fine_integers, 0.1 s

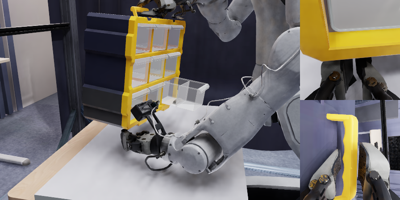R 425 88 427, 78 54 -32, 45 -12 89, 22. L 427 265 67, 92 -37 -8, -37 -93 1, 0. Camera 162 1036 429, 23 -93 -29, -97 -24 0
42476,8818,42694,14203,18160,15773,2182,42743,26476,6722,20992,-4001,19267,0

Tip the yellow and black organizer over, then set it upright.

42688,8904,41252,14626,17685,16732,0,43285,29601,7892,20895,-4272,19248,0
